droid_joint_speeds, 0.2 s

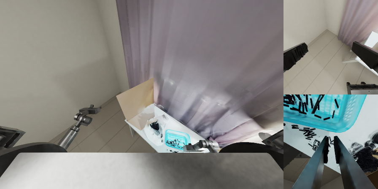R joints 78 -78 -71 -68 8 60 -3, 250 -483 118, 0 0 -100, -1 -100 0, 11. L joints 83 80 -92 -80 12 43 -20, 635 530 363, 74 0 -67, 0 -100 0, 96. Torso joints 477. Base. Camera 61 0 1237, 66 1 -75, 0 -100 -1

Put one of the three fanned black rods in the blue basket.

[0.08, -0.03, 0.08, 0.41, -0.02, -0.35, -0.40, 0.90, 0.00, 0.00, 0.00, 0.00, 0.00, 0.00, 0.00, 0.00, 0.000, 0.000, 0.000, 0.00]
